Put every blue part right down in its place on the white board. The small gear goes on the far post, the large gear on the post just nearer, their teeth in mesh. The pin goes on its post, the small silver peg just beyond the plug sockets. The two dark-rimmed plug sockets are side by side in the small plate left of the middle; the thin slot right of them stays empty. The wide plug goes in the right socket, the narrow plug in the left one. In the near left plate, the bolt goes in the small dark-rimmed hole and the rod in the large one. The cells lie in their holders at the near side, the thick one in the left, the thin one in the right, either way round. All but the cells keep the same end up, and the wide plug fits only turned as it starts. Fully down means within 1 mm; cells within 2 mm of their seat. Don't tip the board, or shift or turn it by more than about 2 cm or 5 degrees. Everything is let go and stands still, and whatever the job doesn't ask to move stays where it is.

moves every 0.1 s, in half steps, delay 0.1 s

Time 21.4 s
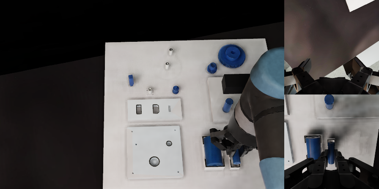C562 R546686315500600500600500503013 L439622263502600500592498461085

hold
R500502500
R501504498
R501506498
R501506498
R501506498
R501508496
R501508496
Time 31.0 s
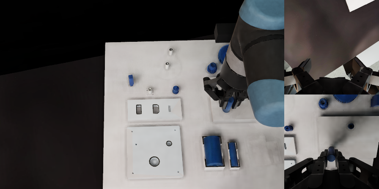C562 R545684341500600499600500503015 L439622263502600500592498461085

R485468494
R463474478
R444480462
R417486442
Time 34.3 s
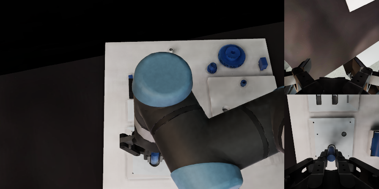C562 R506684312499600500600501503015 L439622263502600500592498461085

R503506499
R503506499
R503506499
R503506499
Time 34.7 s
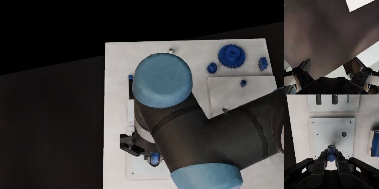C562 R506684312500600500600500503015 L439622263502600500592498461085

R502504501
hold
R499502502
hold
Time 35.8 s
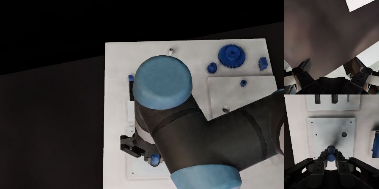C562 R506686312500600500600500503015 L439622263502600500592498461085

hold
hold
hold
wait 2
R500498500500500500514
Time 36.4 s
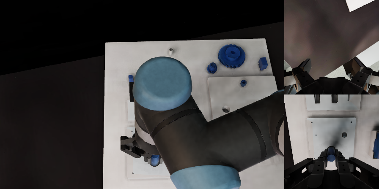C562 R506687312500600500600500503015 L439622263502600500592498461085

R500498500500500500510
R500498500500500500510
R500496500500500500510
R500492500500500500506
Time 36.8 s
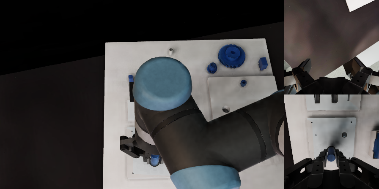C562 R506687312500600500600500503022 L439622263502600500592498461085

R500486500
R499474502
R499464502
R499454504
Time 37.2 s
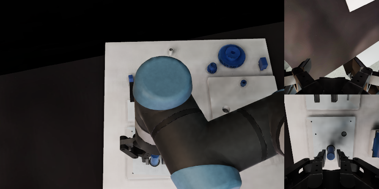C562 R506686311500600499600500503025 L439622263502600500592498461085

R499448504
R498448506
R499450508
R503460527
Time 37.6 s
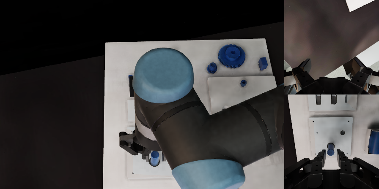C562 R506681311500600499600500503025 L439622263502600500592498461085

R509470544
R517486575
R526498599
R534512623
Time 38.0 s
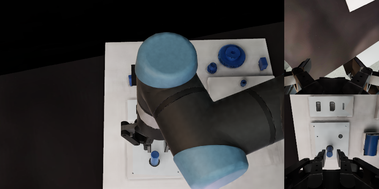C562 R507677316500600500600500503025 L439622263502600500592498461085

R540522640
R543530650
R543534656
R541534649
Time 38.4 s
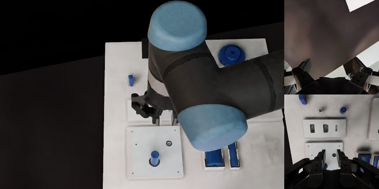C562 R512679331500600499600500503025 L439622263502600500592498461085

R539534642
R532530616
R526524593
R517516564
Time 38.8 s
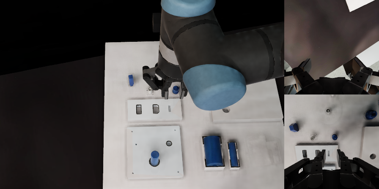C562 R516683347500600499600500503025 L439622263502600500592498461085

R509510539
R504504523
R501502513
R499500508
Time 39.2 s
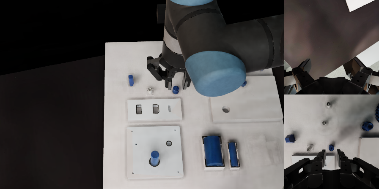C562 R518685353500600499600500503025 L439622263502600500592498461085

R500500506
R500500506
R499500504
hold
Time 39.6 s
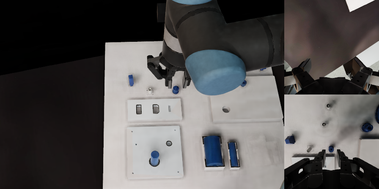C562 R518685353500600500600500503025 L439622263502600500592498461085

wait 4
R501506498
R499512497
R499522497
R500532496
R500534496
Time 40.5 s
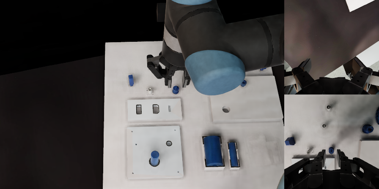C562 R518686354500600500600500503025 L439622263502600500592498461085

R500534494
R500528494
R500522494
R500514494
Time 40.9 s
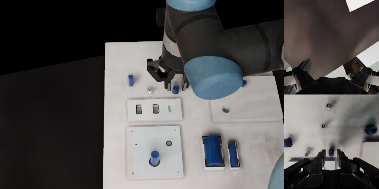C562 R518689354500600500600500503025 L439622263502600500592498461085

R500510496
R500508496
R500506496
R500504496498500499475
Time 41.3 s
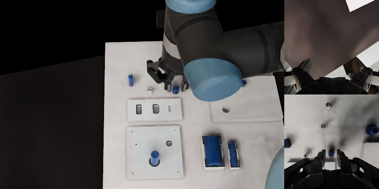C562 R518690354500600500600500503025 L439622263502600500592498461085

R500502496498500499475
R500500496500500500475
hold
R501500498500500500487
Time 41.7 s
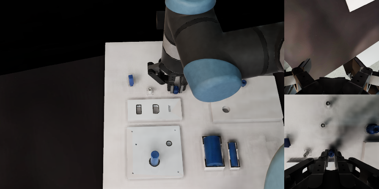C562 R518691354500600500600500503012 L439622263502600500592498461085

R501498498500500500488
R501498498500500500488
R501498498500500500488
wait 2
R501492498
R501488498
R501478498
R500468500
R491458501
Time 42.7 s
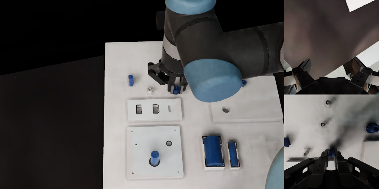C562 R518690353500600499600500503012 L439622263502600500592498461085

R484450503
R469452503
R458454504
R447466504
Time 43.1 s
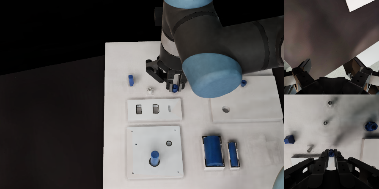C562 R517687352500600499600500503012 L439622263502600500592498461085

R439476503
R439488503
R439498503
R450504503
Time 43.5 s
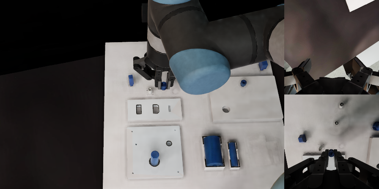C562 R510684352500600499600500503012 L439622263502600500592498461085

R458506504
R471504504
R481500506
R489498507
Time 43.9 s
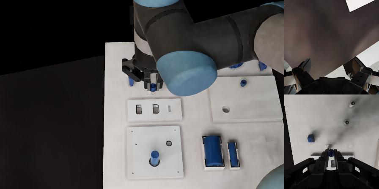C562 R505685352500600499600500503012 L439622263502600500592498461085

R493496506
R495494507
R497494508
R497494508
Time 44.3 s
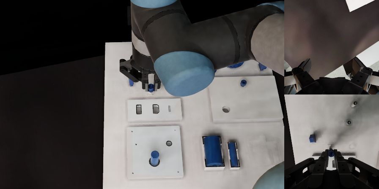C562 R504686352500600499600500503012 L439622263502600500592498461085

R498496506
hold
hold
hold
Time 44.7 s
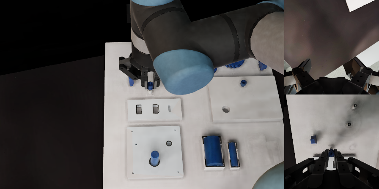C562 R504685353500600500600500503012 L439622263502600500592498461085

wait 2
R501504498
R501506496
R501508496
R502508494
R502508494
R502508494
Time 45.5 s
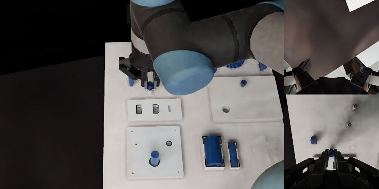C562 R504685353500600500600500503012 L439622263502600500592498461085

R501508496
R501508496
R501508496
R501508496
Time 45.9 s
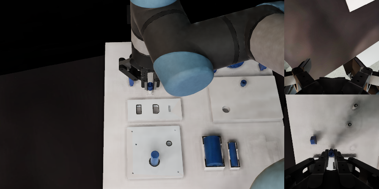C562 R504686353500600500600500503012 L439622263502600500592498461085

R501506496
R501506496
R501506496
R501506496
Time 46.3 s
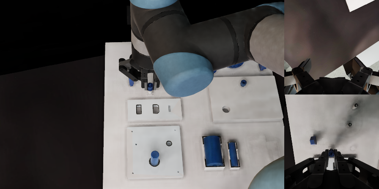C562 R504686353500600500600500503012 L439622263502600500592498461085

R501506498
R500504500
R500504500
hold
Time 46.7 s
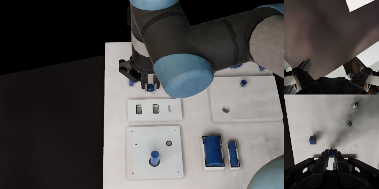C562 R504687353500600500600500503012 L439622263502600500592498461085

R500504500
R500506500
R500504500
hold
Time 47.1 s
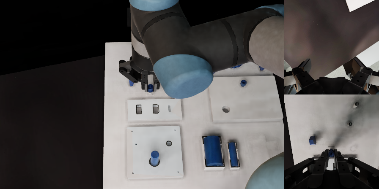C562 R504688353500600500600500503012 L439622263502600500592498461085

hold
hold
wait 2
R500500500500500500514
R500500500500500500510
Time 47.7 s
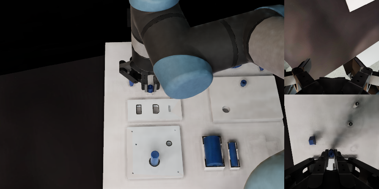C562 R504688353500600500600500503012 L439622263502600500592498461085

R500498500500500500510
R500498500500500500510
R500492500500500500505
R500488500
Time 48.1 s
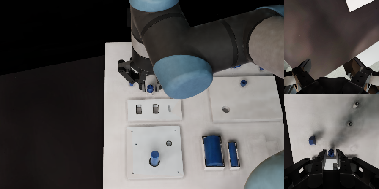C562 R504688353500600500600500503022 L439622263502600500592498461085

R500476500
R499466502
R499456504
R498450506
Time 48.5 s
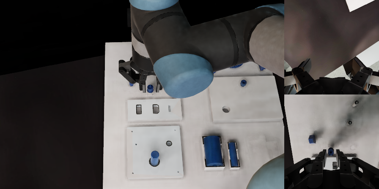C562 R504687352500600499600500503022 L439622263502600500592498461085

R487456512502496501500
R476462519502492501500
R460476528502486501500
R449488535502482501500
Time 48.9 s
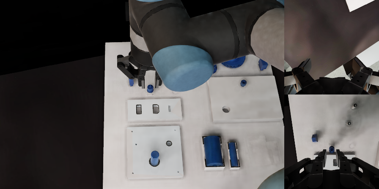C562 R503683353500600499600500504022 L439622263502600500592498461085

R443502539502480501500
R441510538502480501500
R452514531502484501500
R463514525502488501500
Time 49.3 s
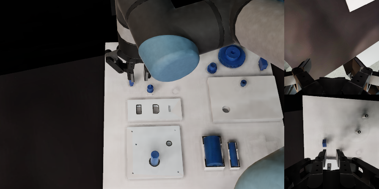C562 R497683356500600499599500512022 L439622263502600500592498461085

R477508517500492500500
R485504512
R493500508
R495498507
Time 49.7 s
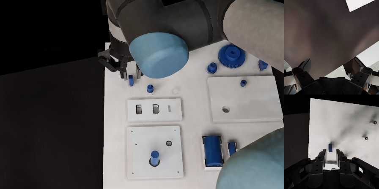C562 R494684358500600499599500516022 L439622263502600500592498461085

R496498505
R499498504
R499498504
hold
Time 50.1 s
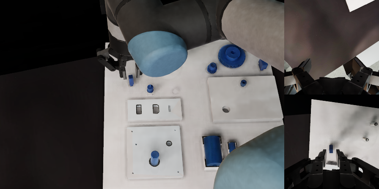C562 R493684359500600499599500517022 L439622263502600500592498461085

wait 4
R501506498
R501512498500498500500
R501522498
R501532498500496500500
R501534498
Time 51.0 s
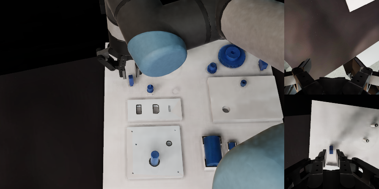C562 R493685359500600500599500517022 L439622263502600500592498461085

R501536496
R501528496
R501522496
R501514496
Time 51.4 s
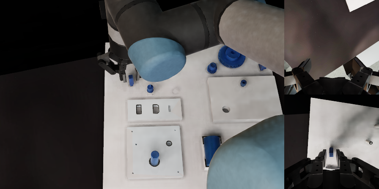C562 R493689359500600500598500518022 L439622263502600500592498461085

R501510498
R501506498
R501506498
R501504498500500500478
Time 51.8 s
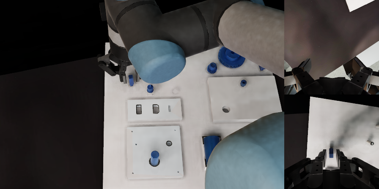C562 R493690359500600500598500518022 L439622263502600500592498461085

R501502498500500500478
R501502498500500500478
hold
R500500500500500500490
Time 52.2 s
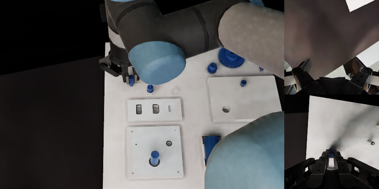C562 R493690359500600500598500518009 L439622263502600500592498461085

R500498500500500500491
R500498500500500500491
R500494500500500500491
R500488500
R501478498
R501466498
R502454490500502500491
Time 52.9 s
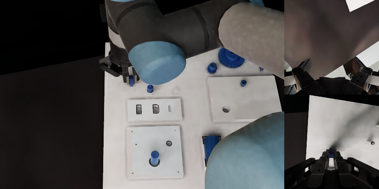C562 R493690359500600499598500518009 L439622263502600500592498461085

R504444484502504501491
R507442469502508501491
R510444455502512501491
R515458442502516501491
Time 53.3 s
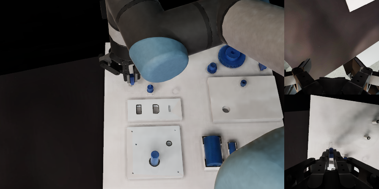C562 R494685357500600499599500517009 L439622263502600500592498461085

R517470432502518501491
R518484428502518501491
R518496428502518501491
R515506437502516501491
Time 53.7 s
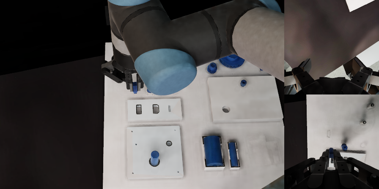C562 R496682349500600499599500510009 L439622263502600500592498461085

R513514447502512501491
R509518465502508501491
R506520479
R502516488
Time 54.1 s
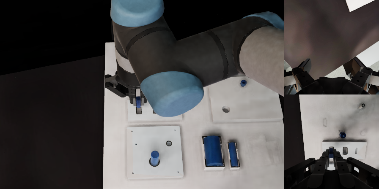C562 R498685342500600499600500505009 L439622263502600500592498461085

R500512496
R499508497
R500504500
hold
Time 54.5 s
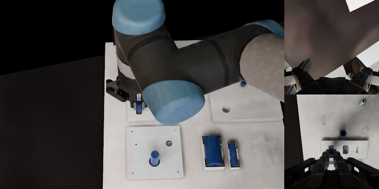C562 R498687341500600500600500504009 L439622263502600500592498461085

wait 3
R500500500
hold
R500502500
hold
R500504500
R500504500
R501504498
R501504498
R501506498
R500506500
R500506500
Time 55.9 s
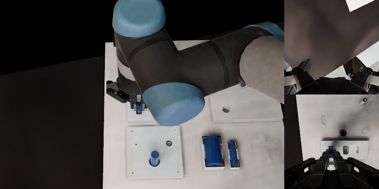C562 R498687341500600500600500504009 L439622263502600500592498461085

R500504500
R500504500
hold
R499502502
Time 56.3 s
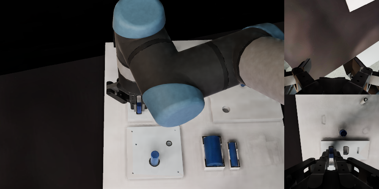C562 R498688341500600500600500504009 L439622263502600500592498461085

R499502502
R499504502
hold
R500504500
R500504500
R500506500
R498508499
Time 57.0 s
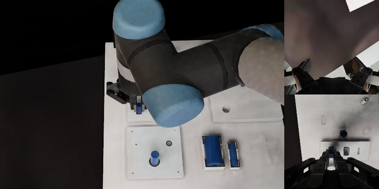C562 R498689341500600500600500504009 L439622263502600500592498461085

R500508500
R500508500
R500506500
R500502500
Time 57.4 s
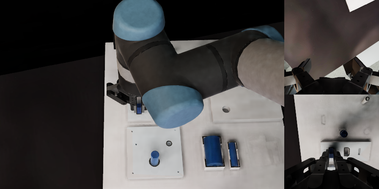C562 R498690341500600500600500504009 L439622263502600500592498461085

R500502500
R500500500
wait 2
R500498500498502499514
R500498500498502499509
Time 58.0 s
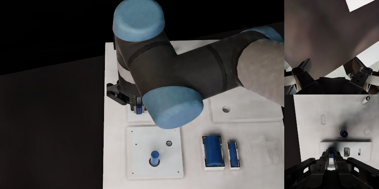C562 R498690341500600500600500504009 L439622263502600500592498461085

R500498500498502499509
R499498502500500500509
R499492502
R499486502
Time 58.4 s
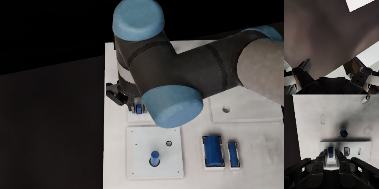C562 R498690341500600500600500503018 L439622263502600500592498461085

R499474502
R499460504
R499450504
R500444504
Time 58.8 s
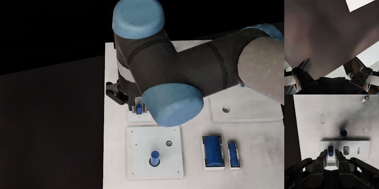C562 R498688341500600499600500503018 L439622263502600500592498461085

R519448518
R536452528
R568464548502500501506
R594474564502500501506
